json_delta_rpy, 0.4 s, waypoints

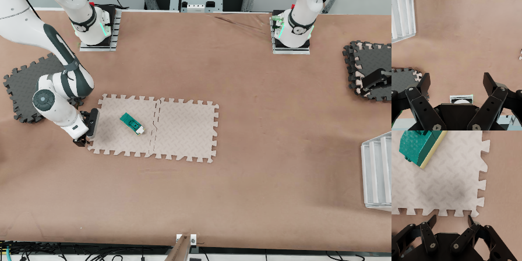R 546 -460 18, 0 -2 -100, 100 -5 0, 88. L 549 547 442, -3 -1 -100, -4 -100 1, 88. Camera 872 45 1041, -32 -2 -95, -2 100 -1

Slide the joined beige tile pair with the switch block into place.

{"right": {"position": {"x": -7.1, "y": 3.7, "z": -5.3}, "rotation": {"roll": 1.0, "pitch": 0.1, "yaw": -0.6}}}
